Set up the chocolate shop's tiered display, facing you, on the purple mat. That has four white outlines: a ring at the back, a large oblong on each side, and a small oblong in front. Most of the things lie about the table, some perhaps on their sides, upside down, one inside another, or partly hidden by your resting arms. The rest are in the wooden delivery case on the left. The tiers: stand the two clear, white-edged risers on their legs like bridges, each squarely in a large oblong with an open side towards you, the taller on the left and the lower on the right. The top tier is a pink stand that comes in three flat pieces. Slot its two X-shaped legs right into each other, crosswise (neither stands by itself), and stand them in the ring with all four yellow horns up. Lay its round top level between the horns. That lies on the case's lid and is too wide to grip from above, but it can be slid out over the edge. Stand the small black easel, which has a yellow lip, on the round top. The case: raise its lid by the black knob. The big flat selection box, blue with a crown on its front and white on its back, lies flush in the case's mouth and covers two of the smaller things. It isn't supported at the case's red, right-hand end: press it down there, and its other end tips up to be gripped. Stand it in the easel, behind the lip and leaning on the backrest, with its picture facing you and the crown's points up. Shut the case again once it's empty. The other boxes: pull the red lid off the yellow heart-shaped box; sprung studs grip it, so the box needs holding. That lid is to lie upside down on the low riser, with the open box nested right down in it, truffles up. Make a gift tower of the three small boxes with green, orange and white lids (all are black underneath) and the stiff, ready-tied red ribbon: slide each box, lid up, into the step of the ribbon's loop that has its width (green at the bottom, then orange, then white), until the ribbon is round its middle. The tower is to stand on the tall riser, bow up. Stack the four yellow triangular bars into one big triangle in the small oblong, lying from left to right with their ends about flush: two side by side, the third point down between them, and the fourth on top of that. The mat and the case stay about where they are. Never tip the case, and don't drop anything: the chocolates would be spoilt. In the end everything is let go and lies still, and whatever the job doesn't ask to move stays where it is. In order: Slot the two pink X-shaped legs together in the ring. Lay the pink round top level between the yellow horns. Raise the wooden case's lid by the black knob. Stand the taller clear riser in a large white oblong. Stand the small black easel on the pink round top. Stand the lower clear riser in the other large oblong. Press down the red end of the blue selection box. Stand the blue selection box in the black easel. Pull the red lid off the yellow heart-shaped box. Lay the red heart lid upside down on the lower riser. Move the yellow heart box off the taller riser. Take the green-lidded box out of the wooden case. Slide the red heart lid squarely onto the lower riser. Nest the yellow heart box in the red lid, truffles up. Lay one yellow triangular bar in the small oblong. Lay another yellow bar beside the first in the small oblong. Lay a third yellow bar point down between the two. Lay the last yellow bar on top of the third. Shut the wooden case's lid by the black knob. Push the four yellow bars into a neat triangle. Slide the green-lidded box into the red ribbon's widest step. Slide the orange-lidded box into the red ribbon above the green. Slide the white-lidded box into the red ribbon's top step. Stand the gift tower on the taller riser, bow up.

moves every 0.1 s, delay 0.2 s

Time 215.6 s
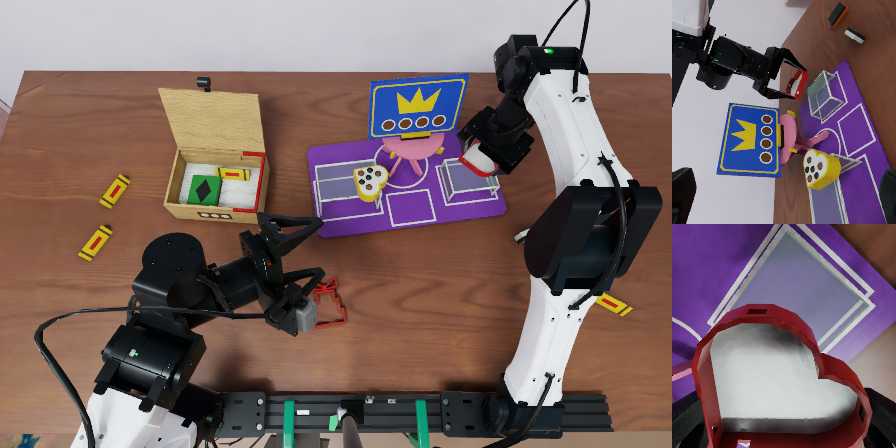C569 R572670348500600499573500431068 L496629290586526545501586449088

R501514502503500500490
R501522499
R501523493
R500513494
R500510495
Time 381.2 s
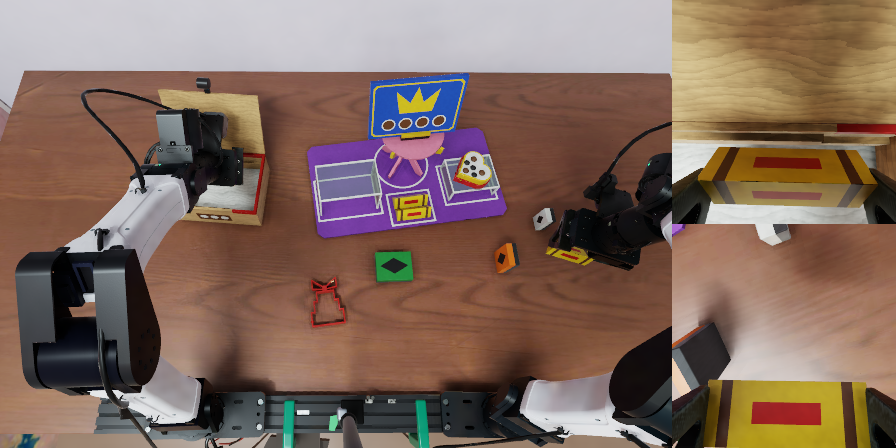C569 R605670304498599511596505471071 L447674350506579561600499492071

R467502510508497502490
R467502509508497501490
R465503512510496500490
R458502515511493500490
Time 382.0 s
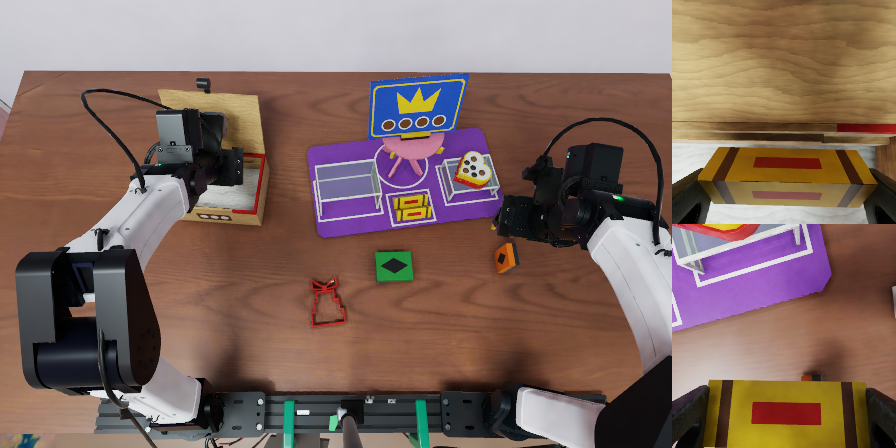C569 R582669316497594535599508487071 L447674350506579561600499492071

R473504506507497498490
R475506506506497498490
R473507511509497498490
R465509513510495497490
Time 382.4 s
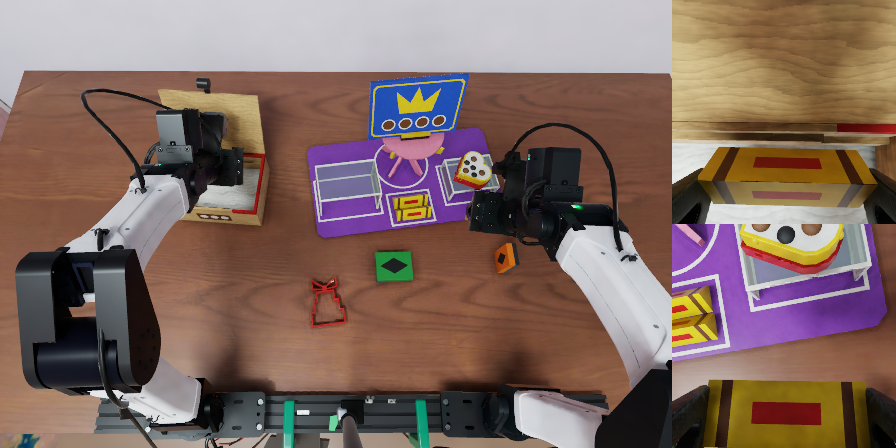C569 R571669322495589545600508495071 L447674350506579561600499492071

R476510505505497498490
R477515505505498497490
R475520509507497497490
R467524510507495496490
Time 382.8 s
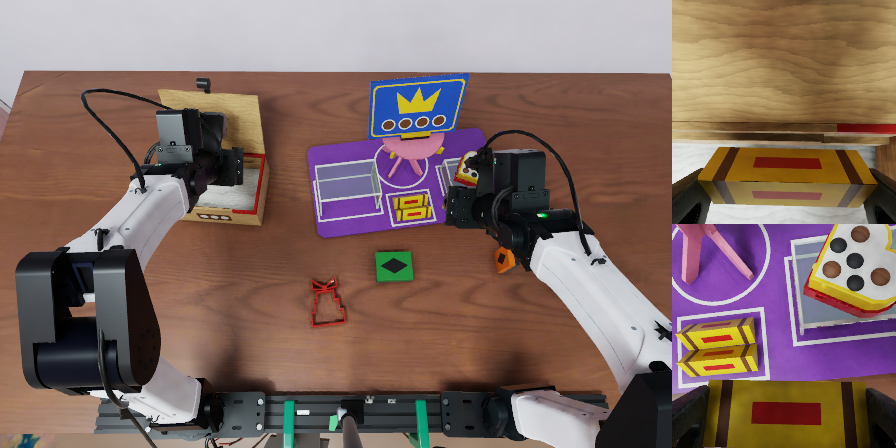C569 R560668327493582556600506503071 L447674350506579561600499492071

R479523503502497496490
R479522504503498496490
R478520508506498496490
R475522507506496496490
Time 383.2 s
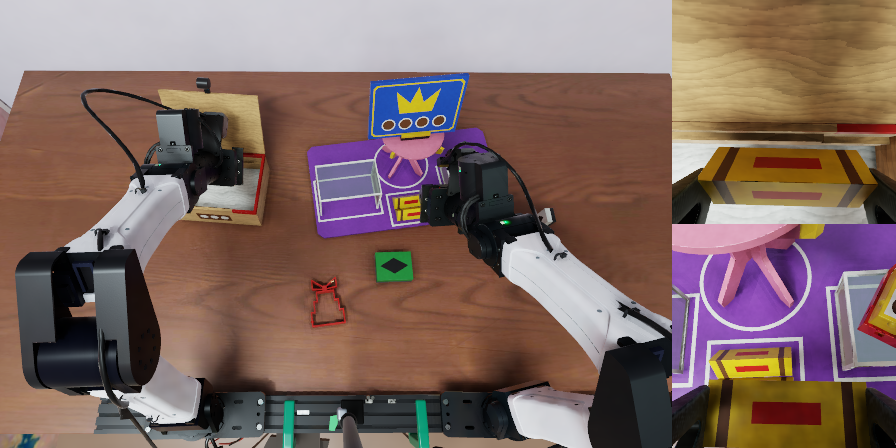C569 R550671332491576564599504510071 L447674350506579561600499492071

R480524503503497496490
R490520499501499496490
R497521496499500497490
R502523495
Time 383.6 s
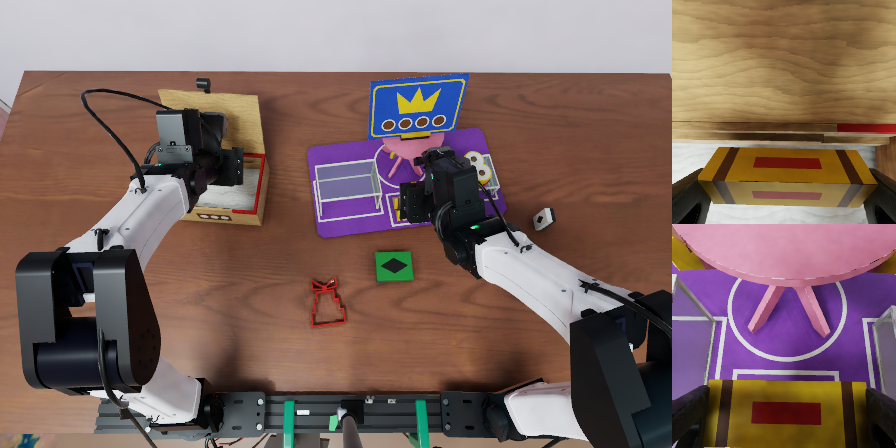C569 R542675337489570570599501515071 L447674350506579561600499492071

R502525495498501498490
R502523493497501498490
R502520493498500498490
R501518494
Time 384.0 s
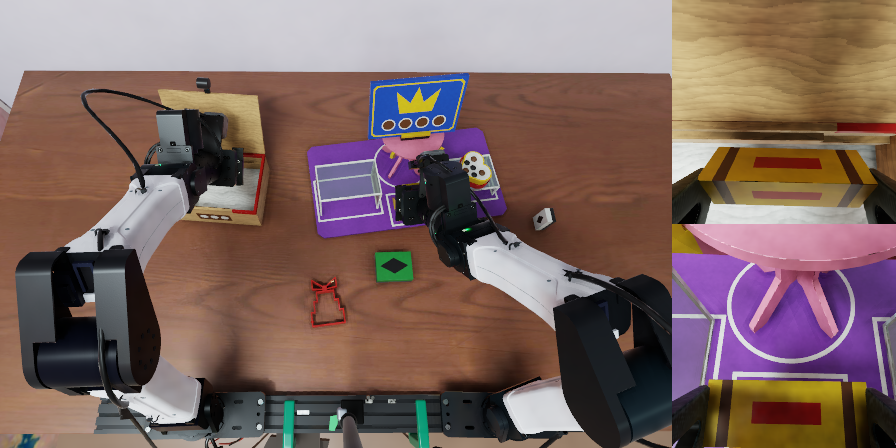C569 R541678337489570571599500515071 L447674350506579561600499492071

R501520494
R502522493497500498490
R502520493497500498490
R501516493
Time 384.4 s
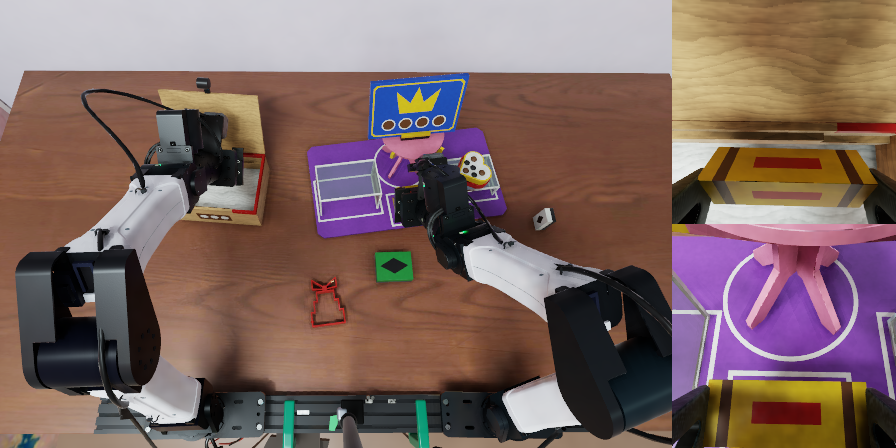C569 R541681337489570571599500514071 L447674350506579561600499492071

R501513493
R501511494
R501512493
R501512493
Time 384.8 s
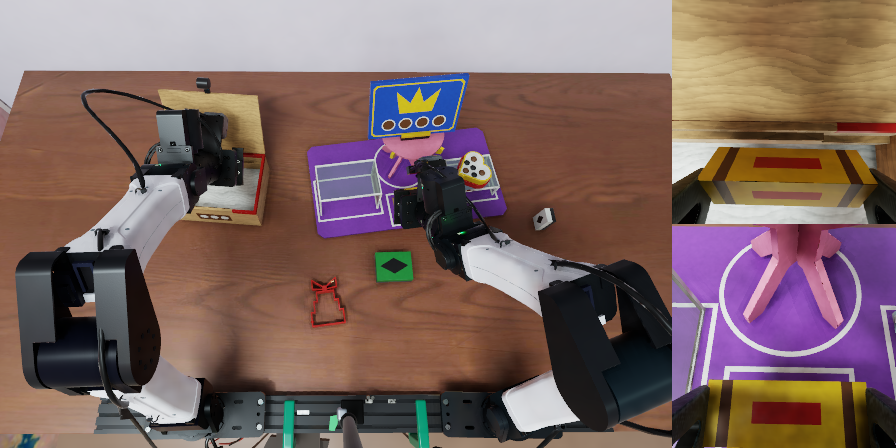C569 R541683337490570570599500514071 L447674350506579561600499492071

R501512493
R501510494
R501504498
hold
hold
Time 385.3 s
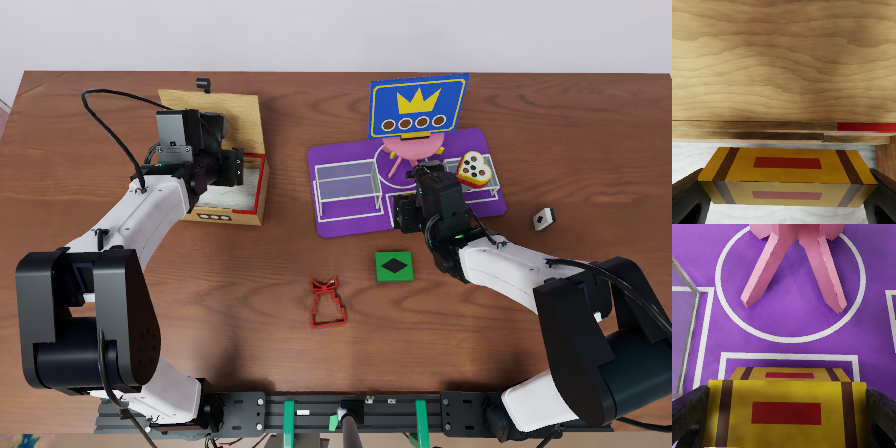C569 R541685336490572569599499514071 L447674350506579561600499492071

hold
R501503500
R501506500501500499490
R501508499
R501509498
R501509499
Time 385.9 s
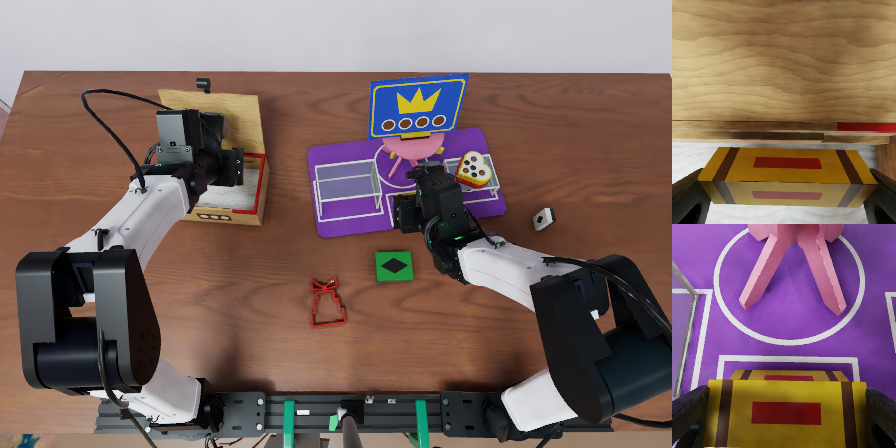C569 R541686336491571570599499514071 L447674350506579561600499492071

R501506500
R501504499
hold
hold
